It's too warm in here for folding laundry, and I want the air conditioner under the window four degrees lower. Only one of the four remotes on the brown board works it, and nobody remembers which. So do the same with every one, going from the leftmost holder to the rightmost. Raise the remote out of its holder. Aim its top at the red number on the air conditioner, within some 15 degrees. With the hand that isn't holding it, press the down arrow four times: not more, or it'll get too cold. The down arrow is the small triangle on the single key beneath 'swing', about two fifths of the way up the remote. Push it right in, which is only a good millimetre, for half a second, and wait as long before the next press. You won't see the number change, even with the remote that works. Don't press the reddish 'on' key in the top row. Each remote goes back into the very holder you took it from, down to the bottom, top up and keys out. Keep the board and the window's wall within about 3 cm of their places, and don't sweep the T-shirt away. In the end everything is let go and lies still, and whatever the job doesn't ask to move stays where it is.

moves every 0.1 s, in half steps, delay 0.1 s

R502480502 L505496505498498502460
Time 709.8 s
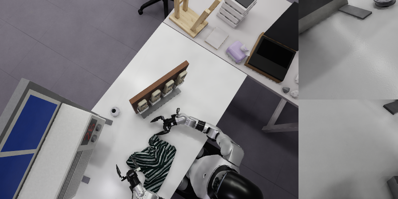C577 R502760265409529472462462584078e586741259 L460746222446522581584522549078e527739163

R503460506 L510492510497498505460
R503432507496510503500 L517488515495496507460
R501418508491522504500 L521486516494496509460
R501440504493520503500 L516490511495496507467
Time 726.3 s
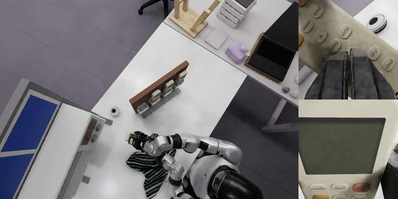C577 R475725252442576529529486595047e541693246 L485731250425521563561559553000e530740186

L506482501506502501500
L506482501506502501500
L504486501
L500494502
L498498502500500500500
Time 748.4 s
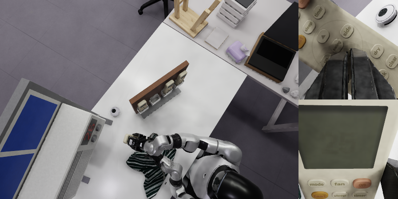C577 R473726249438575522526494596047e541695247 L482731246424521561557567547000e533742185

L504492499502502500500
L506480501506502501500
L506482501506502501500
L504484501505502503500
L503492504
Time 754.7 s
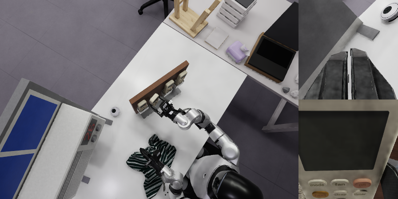C577 R500697296430531565567496574046e561710273 L483727238426520564559566547000e532743178

R529504537494540503490 L495512493
R513514538494532501490 L495514493
R497518539496518501490 L497514494498498498500
R491530530500508498490 L497510494
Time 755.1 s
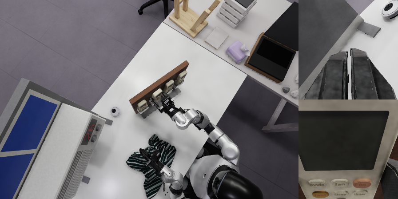C577 R503698302442530576579499561046e561711273 L483728237425520563558566547000e533743177

R495538519 L495506495
R500548512 L495504497
R501550508 L497504496
R503546504 L497504496
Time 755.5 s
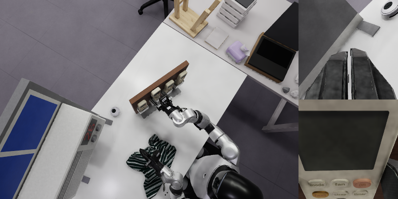C577 R502705305444531577581498559046e562714273 L483729237425520563558566547000e533743177

R502540502 L497504496
R500532502 L497504496
R501528504 L498504498
R503522504
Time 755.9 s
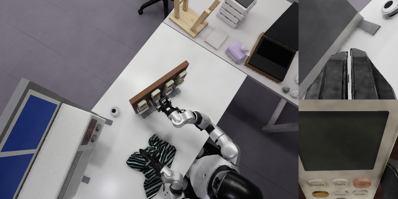C577 R502711305444531577580499559046e565718272 L483729236425521563558566548000e533743177

R503520504
R503520504
R503524504
R503524504
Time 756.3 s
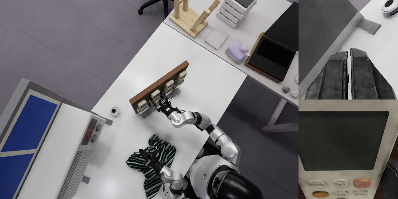C577 R502714305444531577581499559046e565720272 L483729236425521562558566548000e533743177

R503518504
R503512504
R503508504
R503508504
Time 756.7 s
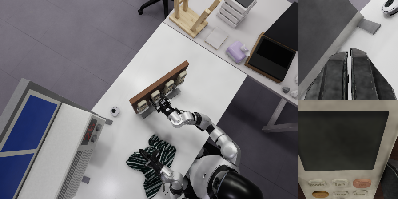C577 R502715305444531577581499559046e566721272 L483729236425521562558566548000e533743177

R503508504
R503506504
R502504502
hold
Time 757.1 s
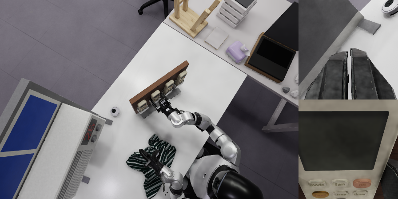C577 R502716305444531577581498559046e566721272 L483729236425521562558566548000e533743177

hold
hold
hold
R500500500500500500523
R500500500500500500523
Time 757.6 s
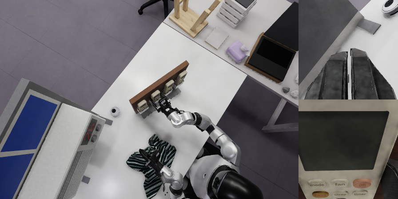C577 R502716305444531577581498559047e566721272 L483729236425521562558566548000e533743177

R500500500500500500520
hold
hold
hold
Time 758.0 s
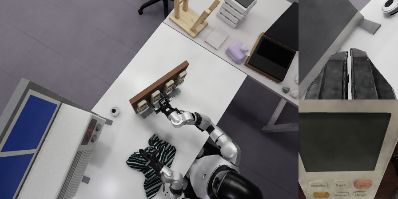C577 R502716305444531577581498559068e567722272 L483729236425521562558566548000e533743177

hold
R515500481
R529500462
R553498468503494504500
R569496487507490507500
R553492500507492507500
